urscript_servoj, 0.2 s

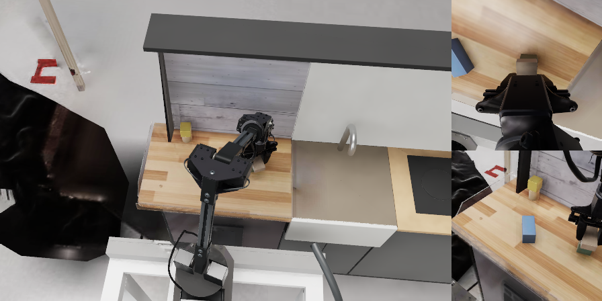R joints -19 19 18 -1 59 -41, 298 -112 60, -6 1 -100, 36 -93 -3, 28. Camera -239 -61 995, 51 3 -86, 6 -100 0
servoj([-0.3286, 0.3275, 0.3153, -0.0149, 1.0255, -0.7109])
rq_move(115)

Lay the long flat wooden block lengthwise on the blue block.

servoj([-0.3017, 0.2819, 0.3058, -0.0145, 1.0576, -0.7084])
rq_move(173)
